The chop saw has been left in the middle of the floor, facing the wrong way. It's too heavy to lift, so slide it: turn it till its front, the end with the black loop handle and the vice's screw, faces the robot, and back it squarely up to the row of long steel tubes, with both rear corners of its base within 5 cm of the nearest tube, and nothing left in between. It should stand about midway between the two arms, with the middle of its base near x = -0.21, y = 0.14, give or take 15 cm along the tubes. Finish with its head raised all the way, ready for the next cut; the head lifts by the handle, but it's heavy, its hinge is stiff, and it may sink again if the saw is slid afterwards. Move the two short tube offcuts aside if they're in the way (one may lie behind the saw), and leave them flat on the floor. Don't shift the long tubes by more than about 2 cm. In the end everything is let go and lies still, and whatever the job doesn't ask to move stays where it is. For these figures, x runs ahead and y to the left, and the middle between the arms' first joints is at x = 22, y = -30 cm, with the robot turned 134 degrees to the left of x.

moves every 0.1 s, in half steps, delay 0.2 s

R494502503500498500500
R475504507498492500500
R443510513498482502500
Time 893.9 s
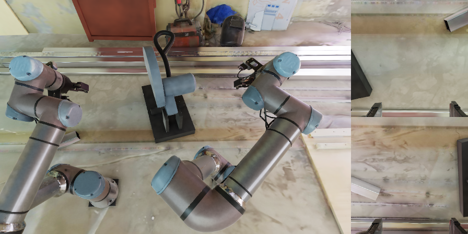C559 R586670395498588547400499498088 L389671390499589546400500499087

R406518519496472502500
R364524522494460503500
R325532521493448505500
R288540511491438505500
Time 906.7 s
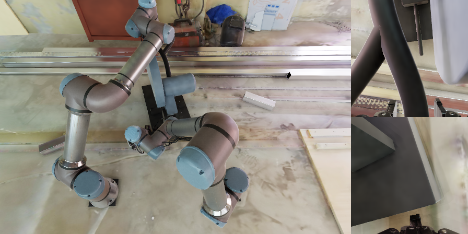C559 R465765375513592538496539408000 L474687495504595530401508488052

R516498500 L484502500500496500493
R516496500 L478500499498494502500
R518496500500500504500 L471500497498492502500
R518494500 L468500498498492502500
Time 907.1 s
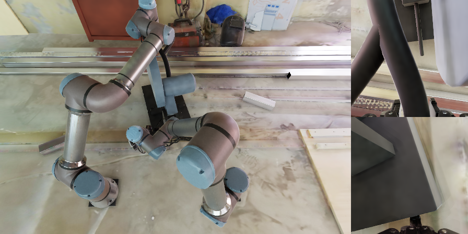C559 R467766376513592538496539408000 L475688495505595530401509487040

R522496499 L467500496498492502500
R522496499498502504500 L467498496498490502500
R522496499 L469498496498490502500
R522498499 L469498496498490502500
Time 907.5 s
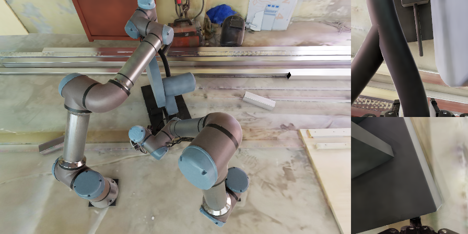C559 R468765375512592538495539408000 L473688495503595530401508485040

R522498497500504502500 L469498496498490502500
R522498497500504502500 L469496496498490502500
R522498497500504504500 L469496494498490502500
R524498497 L469496494498490500500
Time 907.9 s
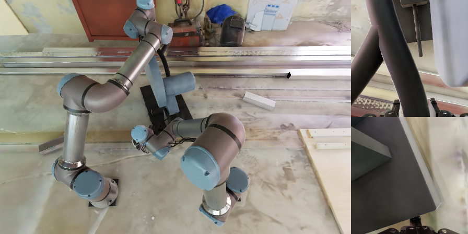C559 R470765375510592537494538408000 L470688494501596529402507481040

R524500499 L469496494498490500500
R524500499498502504500 L469496494498488500500
R524500499 L469496494498488500500
R524498499 L469496494498488502500
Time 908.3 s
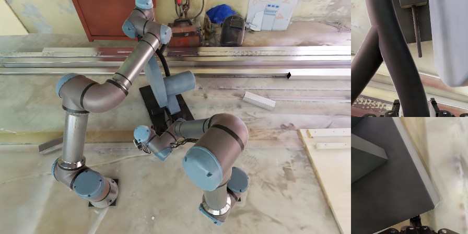C559 R473765374509592537492538408000 L467688494500596528403507477040

R522498499498502502500 L469496494498490502500
R522498499 L469496494498490502500
R522498499500504502500 L471496493498490502500
R522500499500504504500 L471496493498490502500
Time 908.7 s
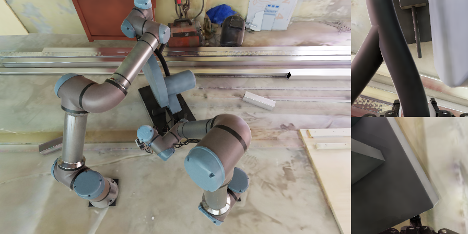C559 R475765374508593537491537408000 L465688493498596527404506473040

R524500499 L471496491498490500500
R524500501 L471494491498490500500
R524500501498502502500 L471494491498488500500
R524498501 L471494491498488500500
